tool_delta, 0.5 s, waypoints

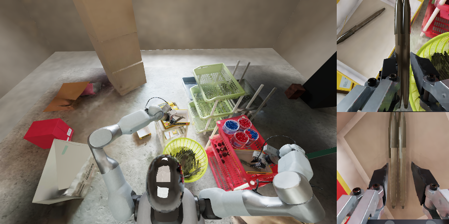R 583 967 300, -21 97 12, 51 0 86, 29. L 46 894 633, 49 81 32, 53 2 -85, 17. Camera 1556, -1 77 63, 100 2 0

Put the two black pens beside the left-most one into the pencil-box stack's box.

R500500500500500500501 L545425537483503518483
